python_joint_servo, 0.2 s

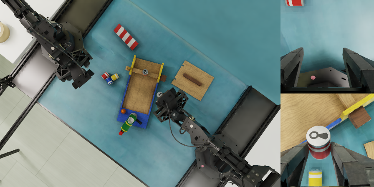R joints -5 -7 43 -21 17 24, 66 -81 132, 18 60 -78, 97 -22 6, 25. L joints -13 -37 50 -1 64 0, -50 268 167, -5 -20 -98, -97 24 1, 46. Camera -27 -23 1068, 5 3 -100, 59 -81 0
right.servo_j([-0.095, -0.125, 0.749, -0.371, 0.305, 0.413])
right.gripper.move(0.025)
left.servo_j([-0.235, -0.641, 0.868, -0.014, 1.125, 0.007])
left.gripper.move(0.046)

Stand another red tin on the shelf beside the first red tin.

right.servo_j([-0.258, -0.006, 0.770, -0.620, -0.146, 0.445])
right.gripper.move(0.000)
left.gripper.move(0.047)
